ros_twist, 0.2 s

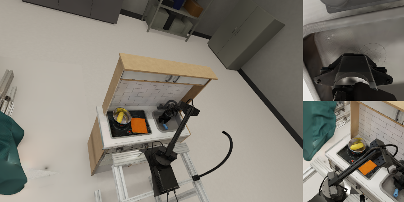R 292 -199 29, -2 0 -100, -16 -99 0, 36. Camera -204 498 916, 52 -52 -68, -31 -86 41

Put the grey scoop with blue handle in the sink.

twist: {linear: {x: 0.001, y: -0.004, z: -0.026}, angular: {x: 0.00, y: 0.00, z: 0.00}}
gripper: {position: 0.025}
